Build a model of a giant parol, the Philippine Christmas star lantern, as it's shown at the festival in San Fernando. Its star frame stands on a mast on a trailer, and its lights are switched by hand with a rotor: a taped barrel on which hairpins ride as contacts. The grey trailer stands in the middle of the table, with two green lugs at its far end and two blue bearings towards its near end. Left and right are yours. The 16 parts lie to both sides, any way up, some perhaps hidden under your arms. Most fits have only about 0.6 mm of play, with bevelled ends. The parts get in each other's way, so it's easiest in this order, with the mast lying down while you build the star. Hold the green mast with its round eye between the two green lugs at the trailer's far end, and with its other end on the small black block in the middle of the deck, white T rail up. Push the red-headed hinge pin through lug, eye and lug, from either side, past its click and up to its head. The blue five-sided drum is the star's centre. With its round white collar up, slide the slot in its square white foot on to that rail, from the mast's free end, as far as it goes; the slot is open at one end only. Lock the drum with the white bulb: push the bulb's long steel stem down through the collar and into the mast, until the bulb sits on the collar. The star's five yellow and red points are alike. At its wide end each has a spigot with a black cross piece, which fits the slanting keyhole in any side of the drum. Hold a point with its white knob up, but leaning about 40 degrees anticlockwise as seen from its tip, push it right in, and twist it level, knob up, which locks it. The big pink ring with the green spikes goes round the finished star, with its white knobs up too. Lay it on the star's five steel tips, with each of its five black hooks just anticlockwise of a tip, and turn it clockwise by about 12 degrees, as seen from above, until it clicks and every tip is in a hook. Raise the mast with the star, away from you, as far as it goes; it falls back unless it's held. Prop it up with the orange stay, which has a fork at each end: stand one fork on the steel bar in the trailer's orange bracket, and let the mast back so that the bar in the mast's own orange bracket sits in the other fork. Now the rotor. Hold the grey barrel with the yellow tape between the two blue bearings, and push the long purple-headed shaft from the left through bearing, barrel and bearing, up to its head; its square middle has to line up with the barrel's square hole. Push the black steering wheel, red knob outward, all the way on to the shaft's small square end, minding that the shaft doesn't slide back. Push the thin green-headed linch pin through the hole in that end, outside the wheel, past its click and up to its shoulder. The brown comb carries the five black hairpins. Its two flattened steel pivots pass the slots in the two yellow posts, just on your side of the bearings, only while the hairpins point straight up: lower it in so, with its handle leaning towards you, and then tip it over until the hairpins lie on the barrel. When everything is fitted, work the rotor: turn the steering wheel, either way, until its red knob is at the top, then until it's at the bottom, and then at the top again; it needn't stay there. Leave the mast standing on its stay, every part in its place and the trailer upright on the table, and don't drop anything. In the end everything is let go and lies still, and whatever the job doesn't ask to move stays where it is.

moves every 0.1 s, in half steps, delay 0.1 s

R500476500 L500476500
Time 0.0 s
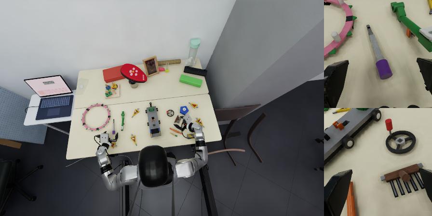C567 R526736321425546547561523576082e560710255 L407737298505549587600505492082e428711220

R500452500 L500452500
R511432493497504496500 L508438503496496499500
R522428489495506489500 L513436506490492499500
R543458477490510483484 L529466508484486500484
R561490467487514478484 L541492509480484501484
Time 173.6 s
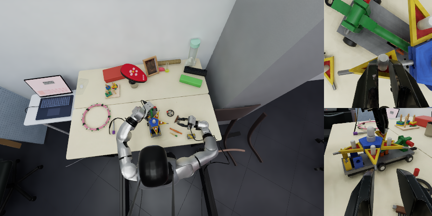C567 R525717314403514518519500598027e567688266 L473725327520595522573500432012e448677282

L525508477495502493490
L527508475493504493490e496498499
L500500500500500500490
L500500500500500500490
hold
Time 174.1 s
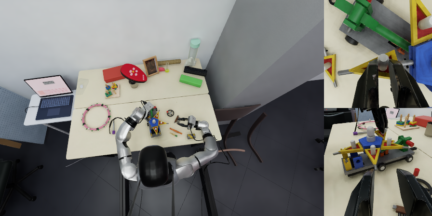C567 R525717314403514518519500598027e567688266 L473724327518595524574503433012e448676282

hold
L502502496
L502502496e500512500
L498504500
L494504503496502498490e502490500
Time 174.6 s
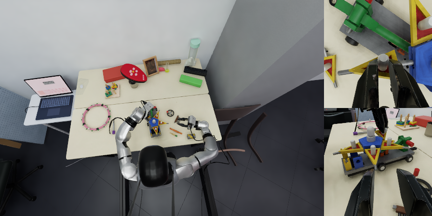C567 R525717314403514518519500598027e567688266 L473724327518595525574503433012e448676282

L493506505493506495490e506482501
L491510507489508491490
L491512505491504493490
L491506507
L496500503
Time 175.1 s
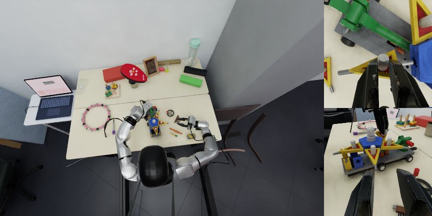C567 R525717314403514518519500598027e567688266 L472726327525595518572494431012e448675282

L496498503
L498498504
L498498504
L498500504
hold
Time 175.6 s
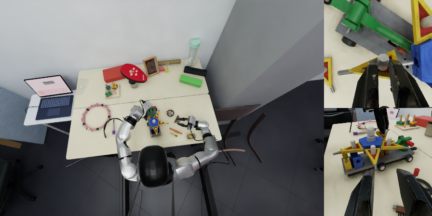C567 R525717314403514518519500598027e567688266 L472726328525595518572494431012e449675282

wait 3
L500498498502500502490
L502496498
L505496495
L507498493
L511500489
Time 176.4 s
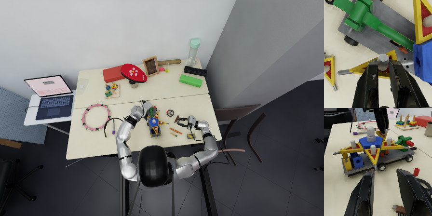C567 R525717314403514518519500598027e567688266 L472725328522596519572497430012e449675282

L512502487
L512504485
L514504484
L514504484
L516502484
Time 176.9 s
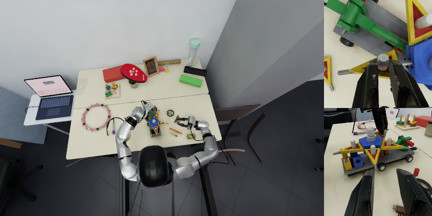C567 R525717314403514518519500598027e567688266 L474725326521596520572498431012e448675282

L516502486
L514502486
L516502484
L514502488e498492500
L509502491e500490500
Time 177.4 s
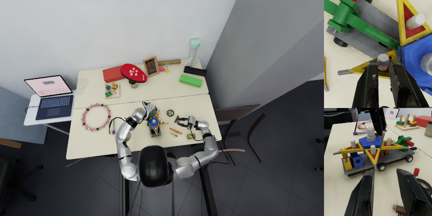C567 R525717314403514518519500598027e567688266 L476725324521596520572498431012e448676282

L507502495
L504502497
L502500496
L502500496
L502500496
